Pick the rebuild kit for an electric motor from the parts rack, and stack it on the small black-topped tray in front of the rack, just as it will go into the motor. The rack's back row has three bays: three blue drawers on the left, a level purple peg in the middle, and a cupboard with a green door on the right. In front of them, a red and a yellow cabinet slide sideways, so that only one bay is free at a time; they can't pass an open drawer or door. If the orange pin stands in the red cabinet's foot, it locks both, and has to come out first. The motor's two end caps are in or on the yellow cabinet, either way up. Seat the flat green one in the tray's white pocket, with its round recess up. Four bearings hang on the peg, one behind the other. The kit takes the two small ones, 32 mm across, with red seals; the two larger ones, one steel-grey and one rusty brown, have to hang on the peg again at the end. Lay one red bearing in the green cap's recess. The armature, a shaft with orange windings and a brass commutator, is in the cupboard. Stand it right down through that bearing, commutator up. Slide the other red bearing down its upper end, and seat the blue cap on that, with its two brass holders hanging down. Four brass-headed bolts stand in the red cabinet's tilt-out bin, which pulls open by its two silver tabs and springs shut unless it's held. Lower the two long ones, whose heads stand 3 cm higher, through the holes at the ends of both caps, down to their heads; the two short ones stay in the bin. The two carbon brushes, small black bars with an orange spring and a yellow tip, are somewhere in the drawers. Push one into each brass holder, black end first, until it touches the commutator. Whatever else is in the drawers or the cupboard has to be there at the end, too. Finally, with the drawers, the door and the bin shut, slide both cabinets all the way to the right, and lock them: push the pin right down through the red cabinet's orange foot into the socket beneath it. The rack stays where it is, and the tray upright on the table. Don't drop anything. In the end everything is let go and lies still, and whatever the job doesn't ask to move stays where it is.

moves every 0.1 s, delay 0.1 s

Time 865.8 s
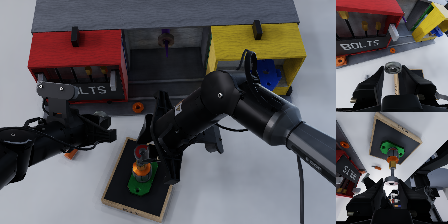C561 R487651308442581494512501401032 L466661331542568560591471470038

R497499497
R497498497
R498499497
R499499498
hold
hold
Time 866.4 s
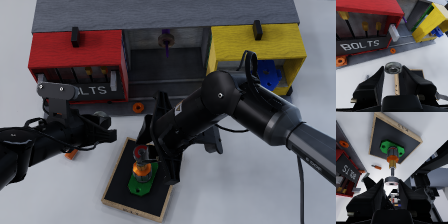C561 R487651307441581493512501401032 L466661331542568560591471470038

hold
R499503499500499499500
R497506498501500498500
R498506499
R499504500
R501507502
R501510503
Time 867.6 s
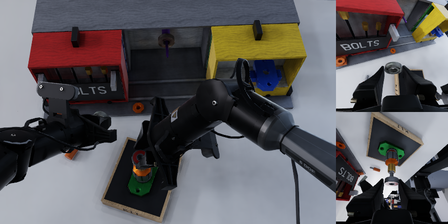C561 R486655306443582493513501401032 L466661331542568560591471470038

R500512501
R500510501
R500507502
R500504501
R501503501
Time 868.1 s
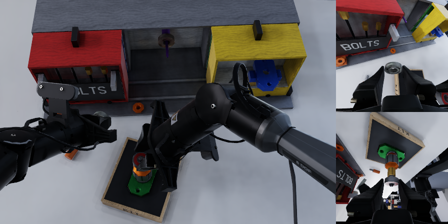C561 R486657306443582493513501401032 L466661331542568560591471470038

R501503501
R501502501
R500502501
hold
hold
hold
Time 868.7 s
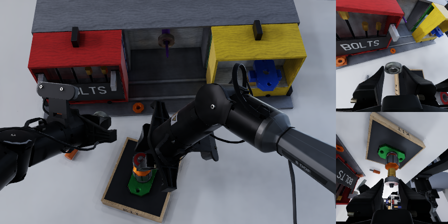C561 R486658307443582493513501401032 L466661331542568560591471470038

hold
hold
R500500500500500500517
R500500500500500500517
R500500500500500500510
hold
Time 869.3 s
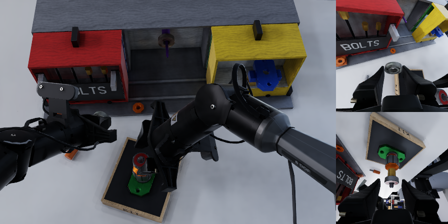C561 R486658307443582493513501401048 L466661331542568560591471470038

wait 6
R509489501
R518478503
R526482505508497499500
R532490507516493499500
R528503512522491499500
R523513519524491499500
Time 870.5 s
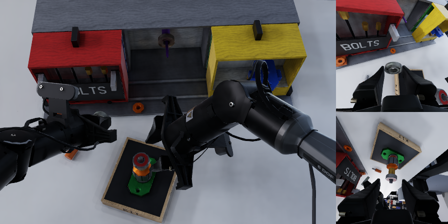C561 R494655307443582499518512402048 L466661331542568560591471470038

R518516525526492498500
R516516527526492498500
R514512526524493498500 L508508509498496501500
R514509523522494497500 L517516518496493502500
R513506520519495498500 L522521525494490502500
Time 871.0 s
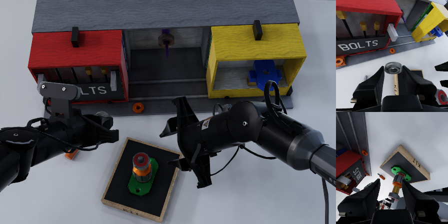C561 R500663316445581518530540413048 L469662332541569559591471471038

R516505521520495496500 L524521526496488502500
R520506523522495495500 L528518524499487503500
R523504522523495493500 L532506520506491503500
R525502522523495492500 L531496518509492503500
R518498516516497495500 L521493513509495501500
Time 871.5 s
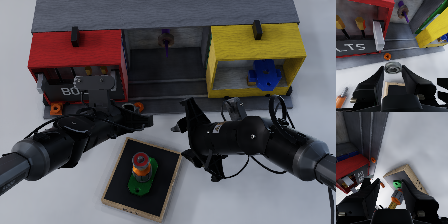C561 R507668322449579536541558430048 L482667340530571564595474484038

R512496512511498497500 L513494511508497500500
R513496510511498496500 L516489514510498501500
R517497512514497494500 L522481519513497502500
R520497513515497492500 L526476521514497503500
R522496514516497491500 L526477525513495505500
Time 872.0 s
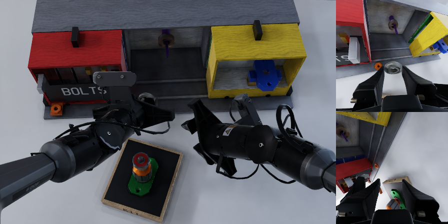C561 R513669326453576545548565441048 L491661345529561574595476483038

R524495514517497490500 L524481529513493507500
R522495513516497490500 L519486527511492508500
R525494513517496488500 L513499531510489510500
R527492514519495486500 L510510536509486512500
R521492511515496489500 L504512527506489510500
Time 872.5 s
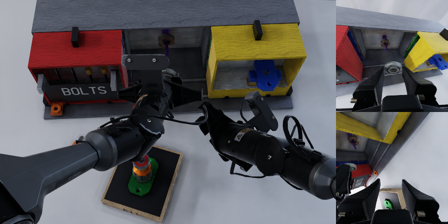C561 R522669329462572558560567456048 L501656357515551585599486491038

R521491511515497488500 L498520524506489510500
R523490510515497486500 L495526525506488511500
R521491509513498488500 L495523523506489510500
R524490510514499486500 L495514522504493507500
R527488510515498484500 L495504523503496504500
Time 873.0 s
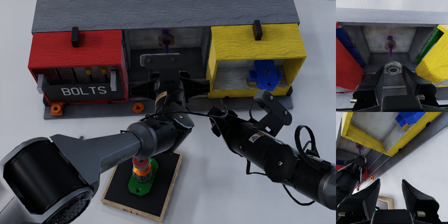C561 R529668332469567568572563470048 L501666366498547588600498503038

R531487510517497481500 L497499517502498502500
R532485510517496480500 L495499511
R533484509517497479500 L495501505
R532484508517496479500 L497502503
R522487506513497485500 L497502503
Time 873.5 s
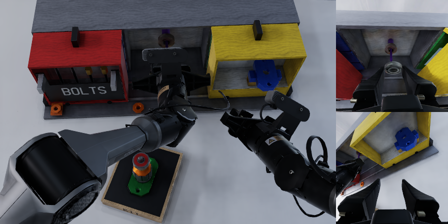C561 R541665334483559579588546485048 L501665369497545589600498504038

R519487506511497487500 L497502503
R518486505511497487500 L497502503
R519486505511497486500 L497500502
R514488505509498490500 L498499501
R512489504508498491500 L499498501
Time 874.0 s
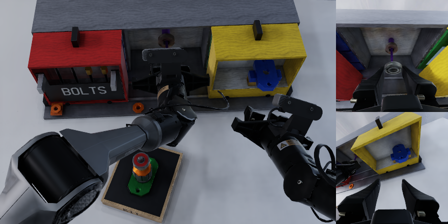C561 R548662336489552585594532493048 L500666370496546589600500505038

R511489503507498492500
R511489503507498492500
R511489503507499492500
R511489503507499492500
R511489503507498492500
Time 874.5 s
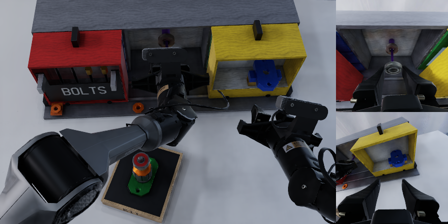C561 R551660336492548587597524496048 L500665370495545589600500505038

R508490503506499494500
R505492503505499496500
R503493503504499498500
R502494502503499498500
R502494502
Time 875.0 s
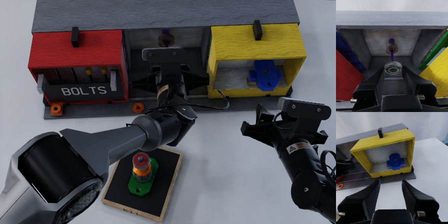C561 R553659336492545589598519499048 L500666370495545589600500505038

R503495502
R502495501
R501496501
R500498500
R500499500
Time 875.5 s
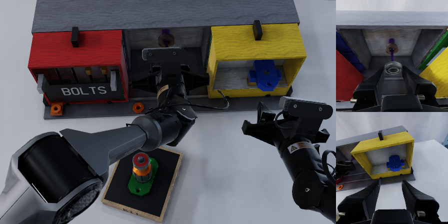C561 R553658337493544590598519499048 L500666370495545589600500505038

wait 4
L499500502501500500500
L499499504503500500500
L498499507
L499499508501500500500
L499499508
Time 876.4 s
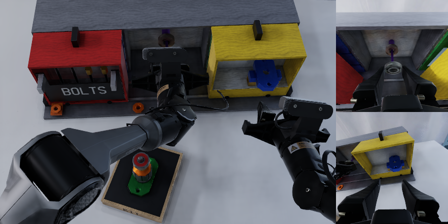C561 R553658337493543590598518499048 L500666372495543590600501505038

L499499508
L500501507
L500503506
L501503504
L502503501
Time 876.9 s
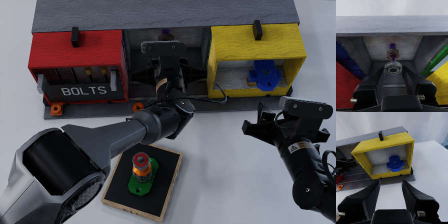C561 R553658337493543590598518499048 L499665375495542591600502505038

L502503500
L502503499
L502503499
L502502499
L501502499
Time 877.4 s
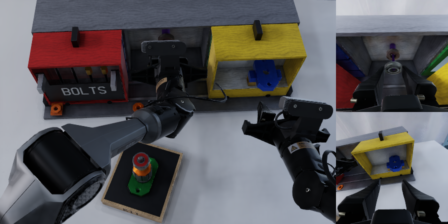C561 R553658337493543590598518499048 L499665375495543590600501505038

hold
hold
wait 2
L500500503
L500501506
L500501509
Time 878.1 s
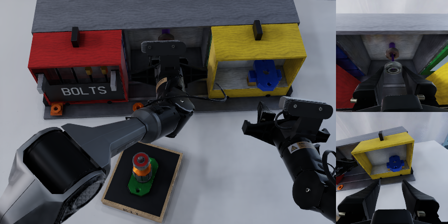C561 R553658337493543590598518499048 L499665375496543590600500505038

L500501507
L500502507
L500503507
L500503507
L500502504
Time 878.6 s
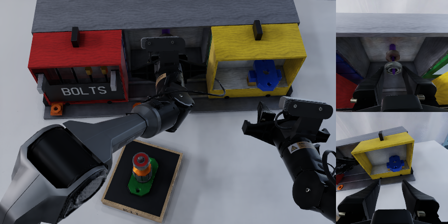C561 R553658337493543590598518499048 L499667378495544590600500505038

L501500502
L501500501500501501518
L501500501500500501518
L501500500500500501510
hold
